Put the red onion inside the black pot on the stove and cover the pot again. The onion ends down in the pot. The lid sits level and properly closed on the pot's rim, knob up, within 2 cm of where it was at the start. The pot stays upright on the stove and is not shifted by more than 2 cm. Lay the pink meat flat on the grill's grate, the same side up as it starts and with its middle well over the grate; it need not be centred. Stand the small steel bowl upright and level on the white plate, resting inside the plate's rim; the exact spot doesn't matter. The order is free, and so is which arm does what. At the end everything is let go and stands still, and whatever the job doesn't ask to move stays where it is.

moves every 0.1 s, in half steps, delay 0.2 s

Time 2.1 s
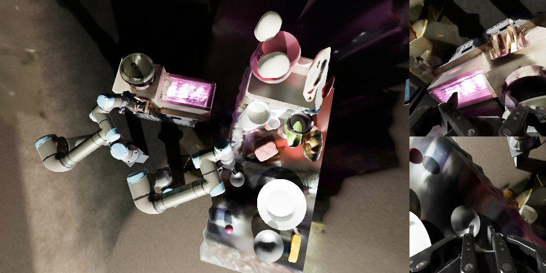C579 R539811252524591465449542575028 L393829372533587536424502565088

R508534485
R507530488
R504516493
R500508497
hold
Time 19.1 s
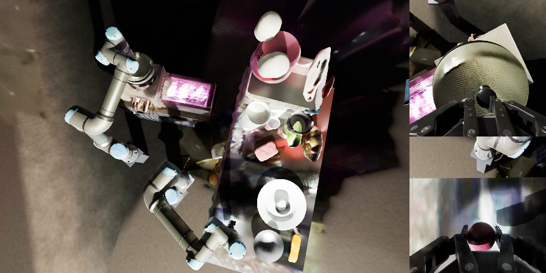C579 R531813171500600500527500596050 L377823433500600500424500565027

R433516639508516503490 L390490518
R432514638508516503490 L390494518
R432516638508516503490 L389498519
R431516639508516503490 L389498519
R431516639508516503490 L389498519
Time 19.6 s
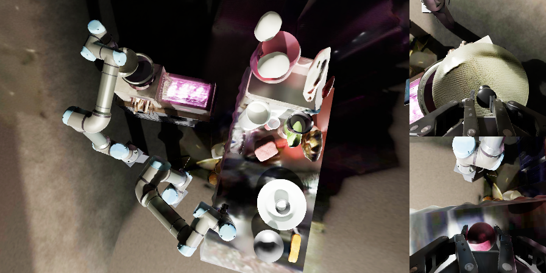C579 R518810197498600506537495593050 L357817436500600500424500565027

R432516638508516503490 L389498519
R432516638508516503490 L393498518
R432516638508514503490 L398498517
R432516638510514505490 L422498513
R432516638510514505490 L442500511
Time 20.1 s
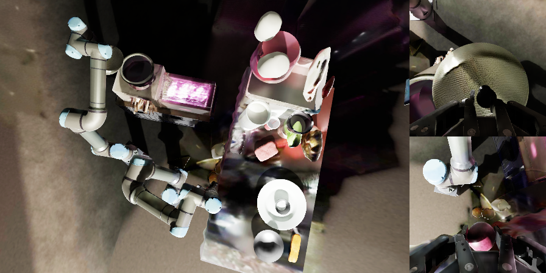C579 R501814232497599513550490586050 L330816441500600500424500565027

R431516639510516505490 L473500506
R429516638507516504490 L489502502
R428516636508516506490
R428514636508514506490
R428514634508514506490
